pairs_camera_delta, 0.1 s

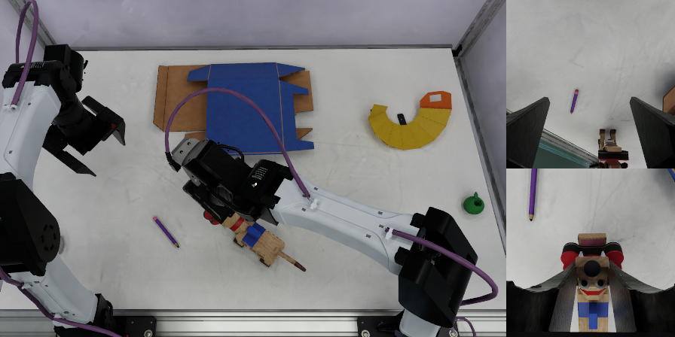R -74 65 783, -45 3 89, 60 -73 33, 32. L -318 -29 823, -9 36 93, 58 -74 34, 87. Camera 869, -1 -42 -91

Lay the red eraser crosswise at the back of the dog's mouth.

R: position x=-3 y=-1 z=+6 rotation rx=-6.1 ry=+6.2 rz=-2.8 grip=-6 | L: position x=-15 y=-10 z=-8 rotation rx=+2.0 ry=-2.1 rz=+1.5
